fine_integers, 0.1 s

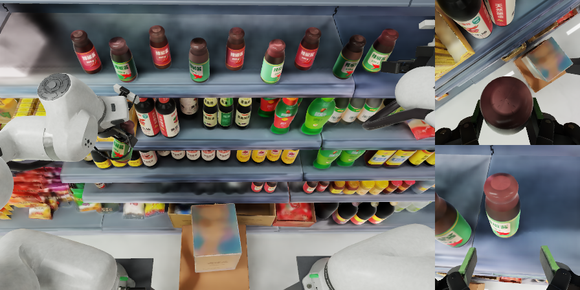R 527 -510 412, 77 7 -64, 9 -100 0, 81. L 385 291 239, 25 -14 -96, -53 -85 -2, 58. Camera -119 24 1025, 52 -2 -85, -1 -100 2
52666,-50994,41189,-28047,-1214,-13150,8145,38485,29080,23867,29281,-8472,4348,5820

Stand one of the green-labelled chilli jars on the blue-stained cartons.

52666,-50994,41189,-28032,-1196,-13135,8133,38613,26276,21403,28825,-9991,4116,3977
